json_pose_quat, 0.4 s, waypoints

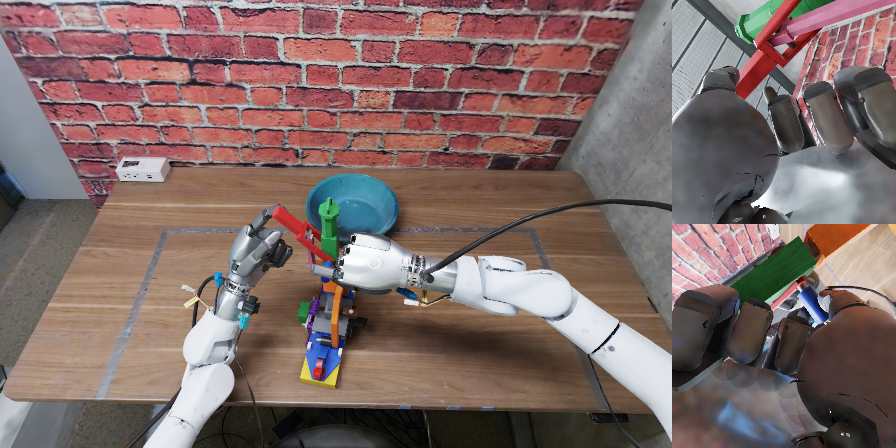R 465 34 270, 39 62 -68, -12 -70 -71, 13, tips -16 -145 243, -15 -166 244, -3 -137 150, 18 -140 143, 34 -151 127. L 520 115 337, -10 -73 68, 99 -16 -3, 33, tips -46 145 238, -45 185 237, -19 146 142, 0 150 131, 19 159 122. Camera 41 8 890, 66 1 -75, 2 -100 0
{"right": {"position": [0.465, 0.034, 0.270], "rotation": [0.365, -0.907, 0.132, -0.162], "gripper": 0.013, "thumb": [-0.016, -0.145, 0.243], "index": [-0.015, -0.166, 0.244], "middle": [-0.003, -0.137, 0.150], "ring": [0.018, -0.140, 0.143], "little": [0.034, -0.151, 0.127]}, "left": {"position": [0.520, 0.115, 0.337], "rotation": [0.589, 0.297, 0.267, -0.702], "gripper": 0.033, "thumb": [-0.046, 0.145, 0.238], "index": [-0.045, 0.185, 0.237], "middle": [-0.019, 0.146, 0.142], "ring": [0.000, 0.150, 0.131], "little": [0.019, 0.159, 0.122]}}

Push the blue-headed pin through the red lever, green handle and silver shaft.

{"right": {"gripper": 0.000, "thumb": [-0.016, -0.145, 0.244]}, "left": {"position": [0.523, 0.121, 0.274], "rotation": [0.531, 0.423, 0.374, -0.632], "gripper": 0.049, "thumb": [-0.049, 0.139, 0.239], "index": [-0.048, 0.191, 0.239]}}
